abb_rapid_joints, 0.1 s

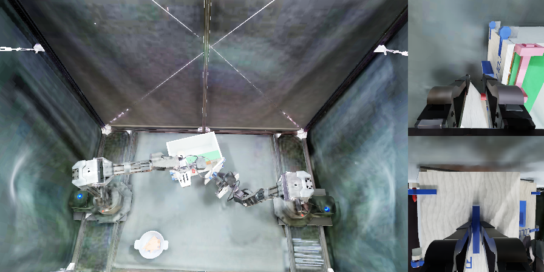R joints 1 18 51 -130 60 164, 133 -65 84, 66 71 -25, -73 68 0, 8. L joints 15 5 12 0 63 -1, 109 82 137, 5 -17 -98, 96 27 0, 16. Camera -238 6 1242, 46 0 -89, 2 -100 2
T_ROB_R: MoveAbsJ [0.7,17.7,50.9,-130.0,60.5,164.2], vmax, fine, tool0;
T_ROB_R: g_MoveTo 7.7;
T_ROB_L: MoveAbsJ [15.2,4.8,12.1,-0.2,62.8,-0.8], vmax, fine, tool0;
T_ROB_L: g_MoveTo 15.9;

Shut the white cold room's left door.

T_ROB_R: MoveAbsJ [0.8,19.0,50.8,-130.6,61.3,165.2], vmax, fine, tool0;
T_ROB_R: g_MoveTo 0.0;
